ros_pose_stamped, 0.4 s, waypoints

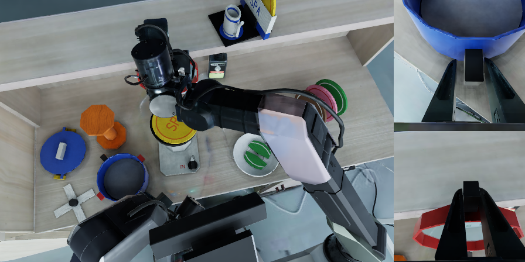R 524 -51 329, 92 -21 -33, -23 -97 -1, 14. L 267 126 21, 74 39 -54, 47 -88 1, 26. Camera 140 0 792, 34 -12 -93, -32 -95 0
right_pose: {position: {x: 0.5235, y: -0.0514, z: 0.3286}, orientation: {x: 0.810, y: -0.097, z: 0.574, w: 0.063}}
right_gripper: {position: 0.0143}
left_pose: {position: {x: 0.2674, y: 0.1264, z: 0.0213}, orientation: {x: -0.851, y: -0.217, z: -0.465, w: 0.113}}
left_gripper: {position: 0.0257}

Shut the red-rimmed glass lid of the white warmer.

right_pose: {position: {x: 0.4553, y: -0.0365, z: 0.3247}, orientation: {x: 0.813, y: -0.092, z: 0.571, w: 0.060}}
right_gripper: {position: 0.0106}
left_pose: {position: {x: 0.2584, y: 0.1234, z: 0.0283}, orientation: {x: -0.853, y: -0.214, z: -0.462, w: 0.116}}
left_gripper: {position: 0.0364}
